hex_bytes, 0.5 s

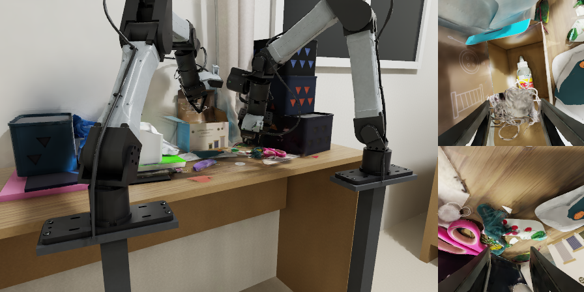R 107 194 923, -7 95 31, -98 -13 18, 48. L -75 92 1001, 16 86 48, 35 41 -84, 59. Camera 251, 0 23 97, 100 0 0

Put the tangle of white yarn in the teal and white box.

7F280B7FD7F37F580481F80080980B7FD7FF811926
